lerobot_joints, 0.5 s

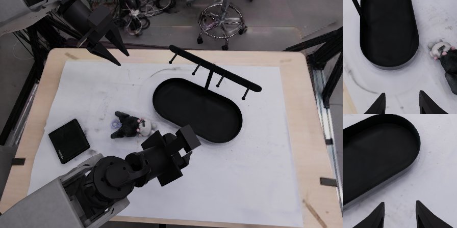R joints -7 -12 7 93 -20 -53 -7, 663 -232 114, 71 6 -71, 5 -100 -3, 33. L joints 12 5 -9 -93 -36 35 70, 621 45 169, 36 -62 -69, -88 -48 -3, 34. Camera 620 -282 555, 12 31 -94, 89 -44 -3
{"right_j1.pos": -6.7, "right_j2.pos": -12.0, "right_j3.pos": 6.6, "right_j4.pos": 92.9, "right_j5.pos": -19.6, "right_j6.pos": -52.8, "right_j7.pos": -7.3, "right_grip.pos": 37, "left_j1.pos": 12.2, "left_j2.pos": 4.9, "left_j3.pos": -9.3, "left_j4.pos": -93.0, "left_j5.pos": -36.3, "left_j6.pos": 35.2, "left_j7.pos": 70.1, "left_grip.pos": 38}

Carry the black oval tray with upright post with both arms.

{"right_j1.pos": -34.0, "right_j2.pos": -19.5, "right_j3.pos": 26.4, "right_j4.pos": 61.2, "right_j5.pos": -40.0, "right_j6.pos": -54.2, "right_j7.pos": -11.2, "right_grip.pos": 38, "left_j1.pos": 23.2, "left_j2.pos": 0.1, "left_j3.pos": -4.7, "left_j4.pos": -78.9, "left_j5.pos": -29.3, "left_j6.pos": 29.4, "left_j7.pos": 63.6, "left_grip.pos": 39}
